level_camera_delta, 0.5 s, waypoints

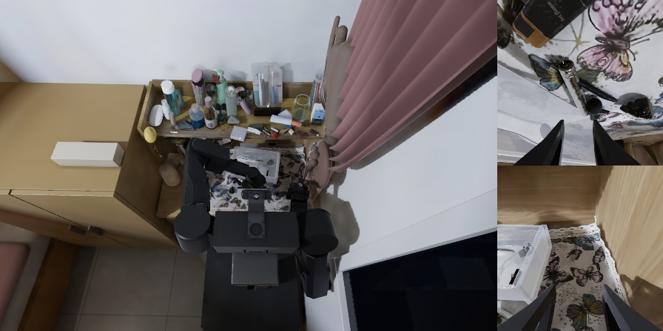R 249 1160 507, 11 36 93, 99 0 -12, 43. L 3 1246 541, -28 89 36, -73 5 -68, 27. Camera 1303, 1 89 46, 100 -1 0

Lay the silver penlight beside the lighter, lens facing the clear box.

R500500500499500500501 L498497504513488501499
